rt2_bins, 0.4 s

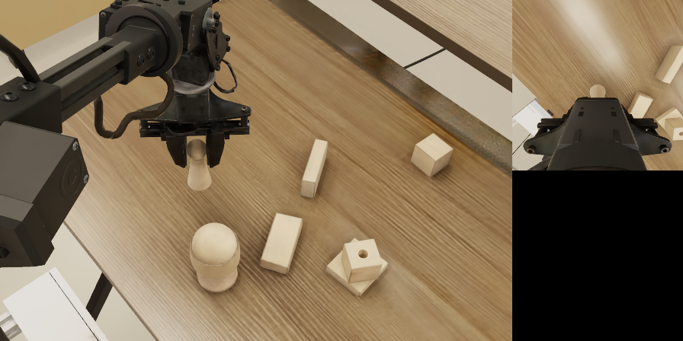R 242 147 100, -2 1 -100, 78 -62 -2, 19. Camera 25 -185 578, 40 46 -79, 75 -66 0

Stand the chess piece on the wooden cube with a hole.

0 156 62 131 130 126 75 192
